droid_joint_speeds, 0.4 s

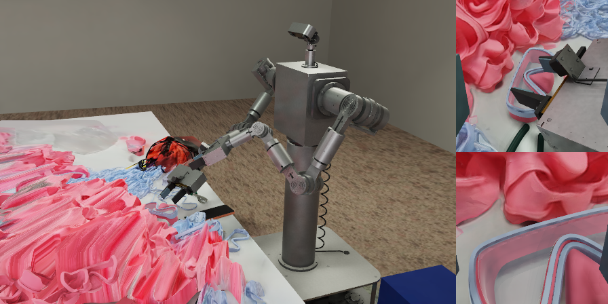R joints 139 -112 -87 -28 3 20 -21, 609 11 99, 78 39 -49, 42 -90 -3, 64. L joints -113 -99 151 -109 15 79 -32, 514 73 258, 73 -44 -53, -52 -86 -1, 59. Camera 938 1617 883, -32 -88 -34, -94 34 0

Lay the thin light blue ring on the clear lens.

[0.98, 1.25, -2.55, -1.39, 1.37, 1.21, 2.12, 0.22, 0.00, 0.00, 0.00, 0.00, 0.00, 0.00, 0.00, 0.27]
